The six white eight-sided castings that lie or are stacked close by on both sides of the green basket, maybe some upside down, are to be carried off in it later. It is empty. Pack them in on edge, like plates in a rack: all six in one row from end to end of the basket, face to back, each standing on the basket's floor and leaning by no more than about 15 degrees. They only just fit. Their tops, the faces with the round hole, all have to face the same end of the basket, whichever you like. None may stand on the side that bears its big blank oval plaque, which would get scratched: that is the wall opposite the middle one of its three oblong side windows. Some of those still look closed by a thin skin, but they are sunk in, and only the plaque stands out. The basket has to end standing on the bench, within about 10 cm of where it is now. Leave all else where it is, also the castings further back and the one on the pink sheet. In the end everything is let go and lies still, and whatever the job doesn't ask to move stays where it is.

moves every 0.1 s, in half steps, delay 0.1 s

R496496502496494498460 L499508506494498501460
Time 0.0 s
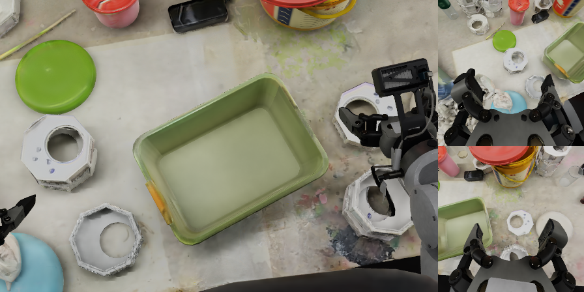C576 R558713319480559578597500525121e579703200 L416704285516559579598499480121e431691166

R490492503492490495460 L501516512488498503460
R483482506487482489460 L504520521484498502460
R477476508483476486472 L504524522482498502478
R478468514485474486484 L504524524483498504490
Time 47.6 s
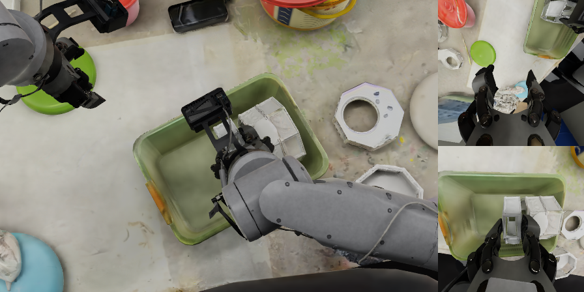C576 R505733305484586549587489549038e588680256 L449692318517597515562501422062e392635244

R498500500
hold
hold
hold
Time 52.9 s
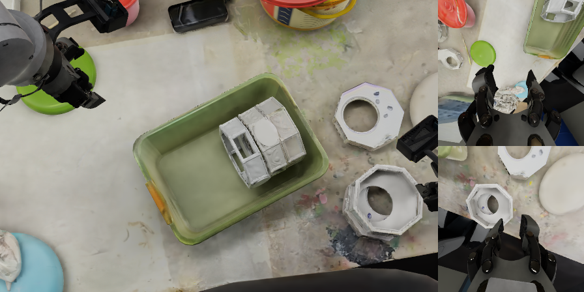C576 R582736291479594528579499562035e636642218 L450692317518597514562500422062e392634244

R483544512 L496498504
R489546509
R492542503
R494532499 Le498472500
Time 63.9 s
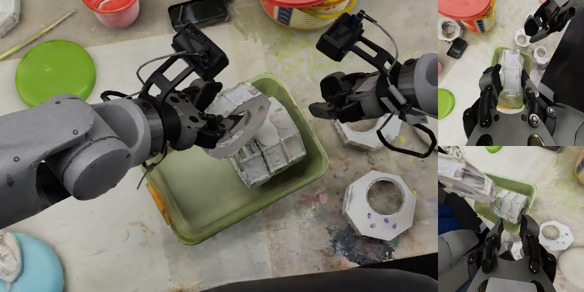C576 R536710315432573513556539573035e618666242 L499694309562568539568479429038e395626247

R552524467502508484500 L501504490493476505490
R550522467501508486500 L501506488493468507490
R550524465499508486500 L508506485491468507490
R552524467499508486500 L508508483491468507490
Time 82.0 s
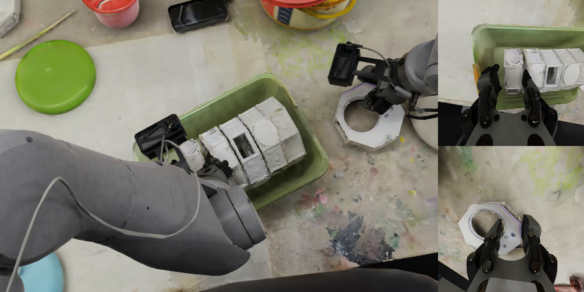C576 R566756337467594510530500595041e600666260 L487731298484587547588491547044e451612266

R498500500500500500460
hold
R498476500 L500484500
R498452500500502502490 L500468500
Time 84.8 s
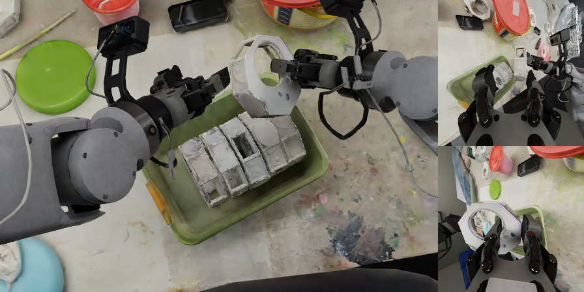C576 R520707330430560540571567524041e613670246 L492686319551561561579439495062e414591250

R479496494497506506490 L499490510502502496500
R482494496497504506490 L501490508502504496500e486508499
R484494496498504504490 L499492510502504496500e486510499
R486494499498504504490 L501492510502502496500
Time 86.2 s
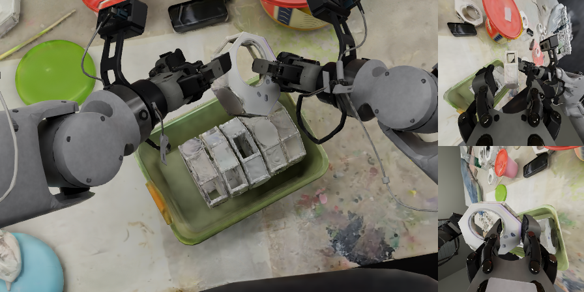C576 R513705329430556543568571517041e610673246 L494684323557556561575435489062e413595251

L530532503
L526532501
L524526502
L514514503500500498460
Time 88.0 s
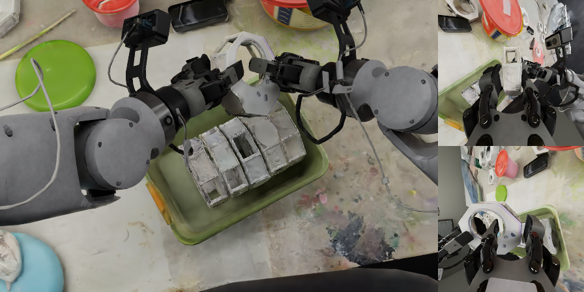C576 R513705328429556543568572517054e611672245 L500690324558555561574434489038e417599256

R546468499500502500508 L495504491497496506490
R556466500500502500508 L487508485495492512490
R560478502500500500505 L483510470490486517490
R558488504 L478512462488482523490
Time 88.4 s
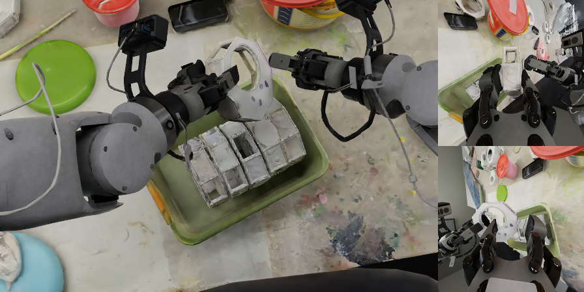C576 R523698328429556543567572517061e616669243 L496692321548562562580440498038e419596255

R558494506 L478510456487484525490
R558494506 L476510455487484527490
R560494506 L476512457487482527490
R558494506 L478512458487482525490e524488502
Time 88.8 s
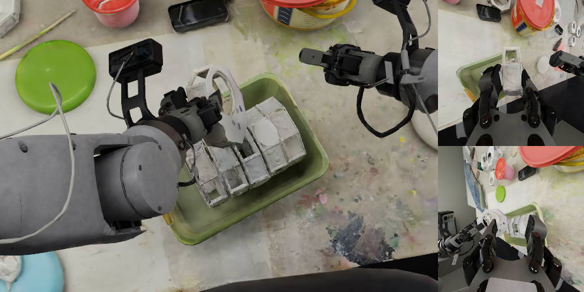C576 R532697328429556543567572517062e621665239 L491695313528575560589456513038e422591254

R552494505e514494481 L478514458487484525490e526492505
R546496505e512496483 L478514458487484525490
R528500503 L476514457487482527490
R512502501 L480512462487484525490
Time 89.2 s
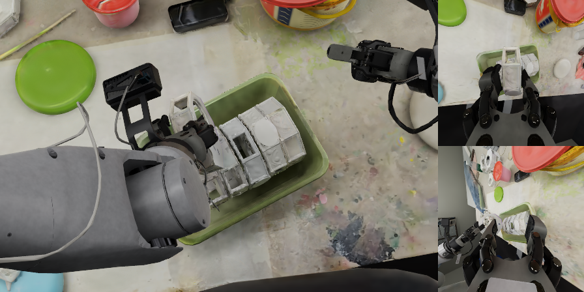C576 R542695330429556543567572517062e624663236 L484699303501585553592479532038e429589254

L490506477492492515490
L489504485495492512490
L485506484495490514490
L489506485495492512490
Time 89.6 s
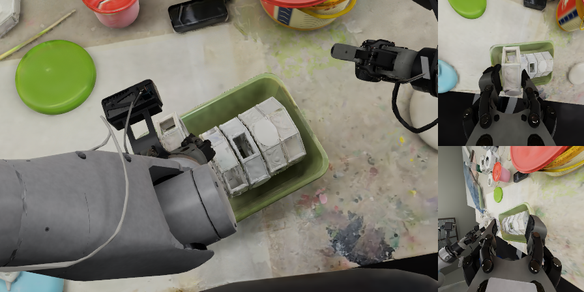C576 R542696329429556543567572517062e624663236 L481701298489587548591490539038e435588255

L491504487497494510490
L493502491497496508490
L498502496
L496502498500498504490
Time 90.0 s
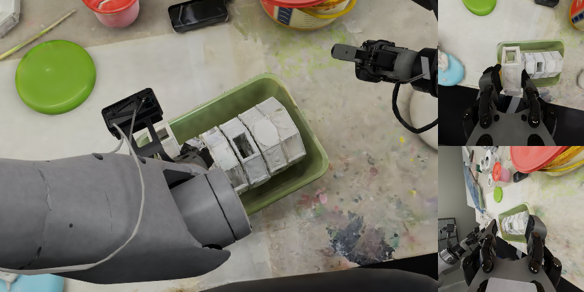C576 R542696329429556543567572516062e624663236 L479702295482588544590497543038e439587256

L495502493499496506490
L495502493497496508490
L495502493497496506490
L496502498
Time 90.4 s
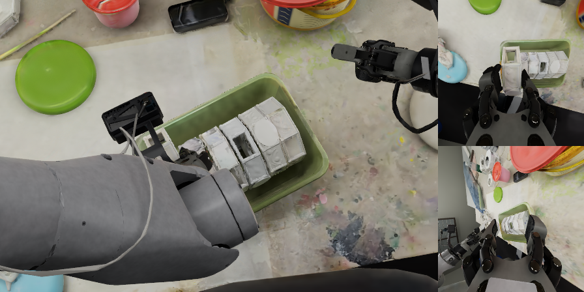C576 R542696329429556543567572517062e624663236 L478703293477588542589501546038e441587256

hold
hold
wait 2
L496522500
L496542498502500496490
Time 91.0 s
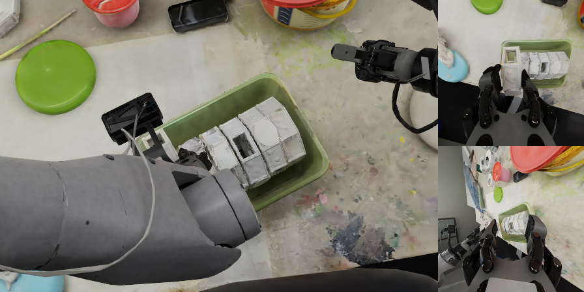C576 R542696329429556543567572517062e624663236 L478703293477588542589501547038e442588256

L492562495503500494490
L491572493503500494490
L491560491
L493560493500500496490
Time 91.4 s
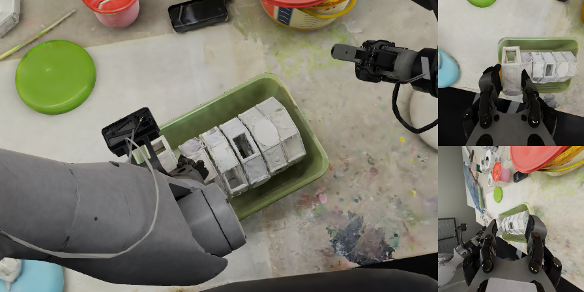C576 R542696329429556543567572517062e624663236 L477715293480587545588496547038e442596261

L494566499505500492490
L491560493
L493548493500500498490
L500542500
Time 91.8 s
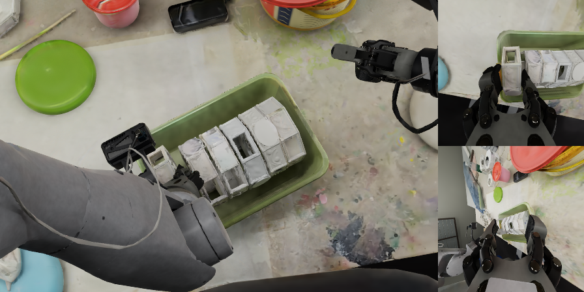C576 R542696329429556543567572517062e624663236 L476726292484587546588492546038e443605265

L502534502
L508522505
L511510507
L514504505
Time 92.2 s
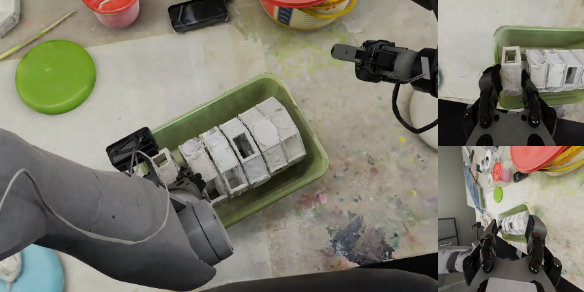C576 R542696329429556543567572517062e624663236 L477732293484587547588491546038e445610266

L510502503500500498514
L504500500500500498506
hold
hold
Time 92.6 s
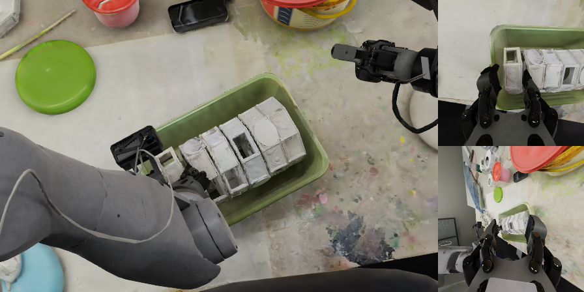C576 R542696329429556543567572517062e624663236 L478732294485587547588491546044e446610266

hold
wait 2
L502486500
L502470500
L504448496
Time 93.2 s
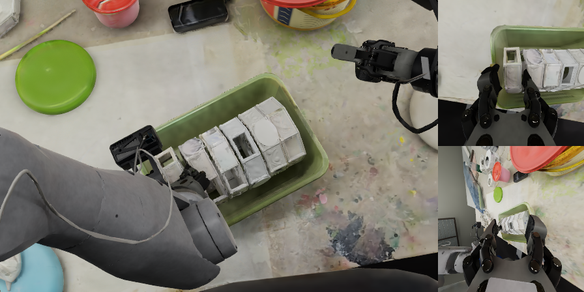C576 R542696329429556543567572517062e624663236 L478730293485587547588491546044e445609266

L505434490
L514412481
L519396474
L520410478e479444470
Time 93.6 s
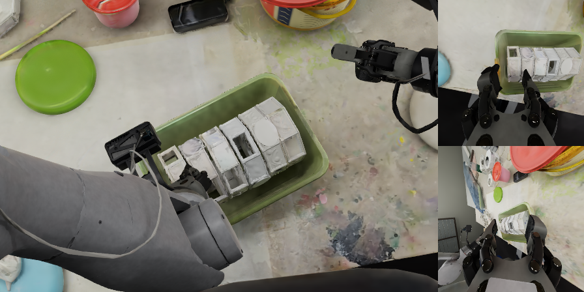C576 R542696329429556543567572517062e624663236 L479716290484587546588491547044e442598262

L516434485e480462476
L509468491
L504488498
hold
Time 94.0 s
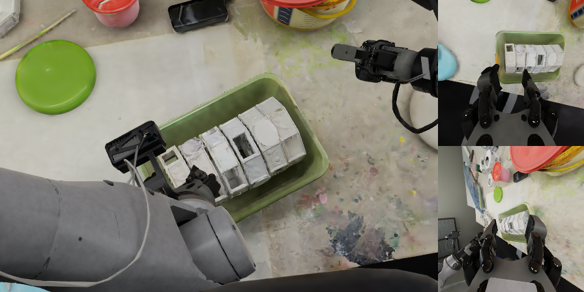C576 R542696329429556543567572517062e624663236 L482705287485587547588490546044e439590258

hold
hold
hold
hold
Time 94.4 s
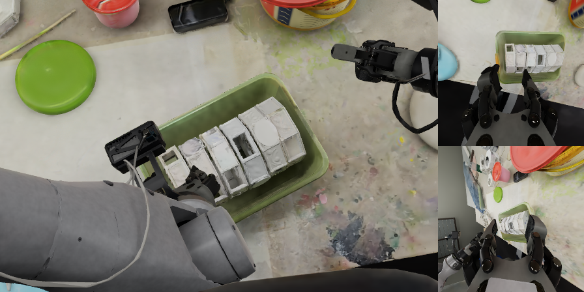C576 R542696329429556543567572517062e624663236 L482705287485587547588490546044e439590257

hold
hold
hold
hold
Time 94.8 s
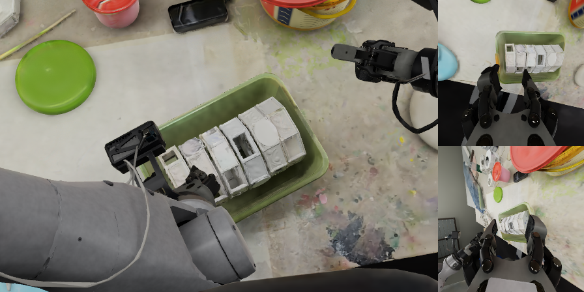C576 R542696329429556543567572517062e624663236 L482705287485587547588490546044e439590257

hold
hold
hold
hold
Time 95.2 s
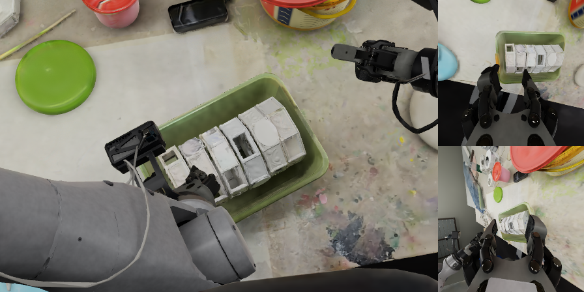C576 R542696329429556543567572517062e624663236 L482705287485587547588490546044e439590257

done
